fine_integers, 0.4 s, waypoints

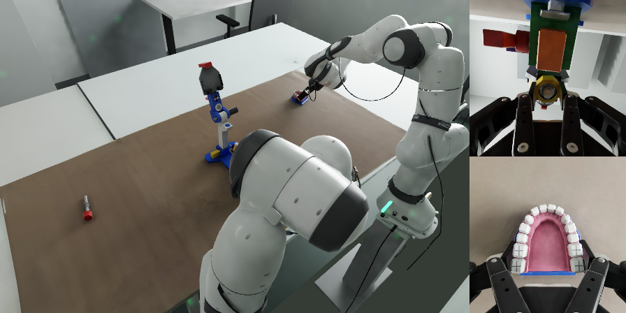R 664 -532 16, 48 13 -87, 25 -97 0, 72. L 335 35 118, 100 -4 1, 4 99 -11, 34. Camera -175 522 868, 57 -42 -70, -59 -81 0
66389,-53197,1616,-29509,-3750,-7824,7249,33548,3542,11830,-585,15620,-1178,3399

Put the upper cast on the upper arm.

66383,-53206,1616,-29501,-3765,-7815,3280,33623,3497,11838,-358,15672,-946,0
